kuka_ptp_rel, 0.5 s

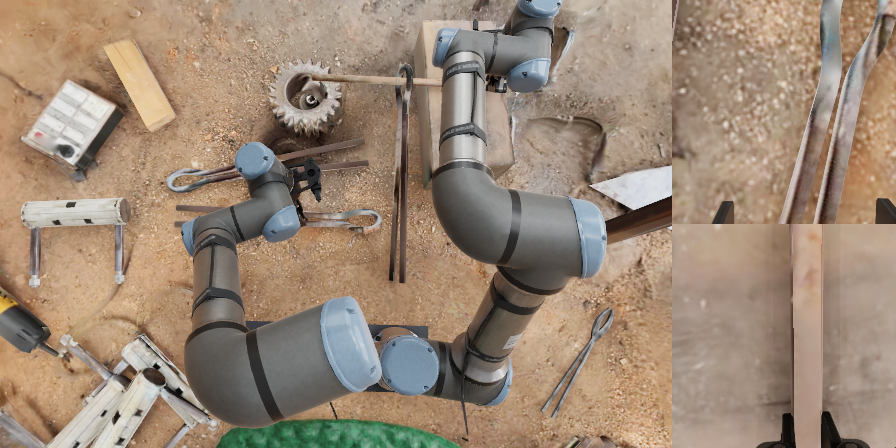R joints -97 -124 -75 -71 90 -96, 683 -370 159, -1 0 -100, 100 -3 -1, 18. L joints -68 -88 -137 -52 79 96, 374 99 76, -4 -23 -97, -96 -26 10, 82. Camera 77 -3 1245, 21 1 -98, 3 -100 0

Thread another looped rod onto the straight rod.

R: GRIP(0.0)
L: PTP_REL {A1 0.90, A2 -4.90, A3 -5.27, A4 13.82, A5 4.76, A6 7.48}
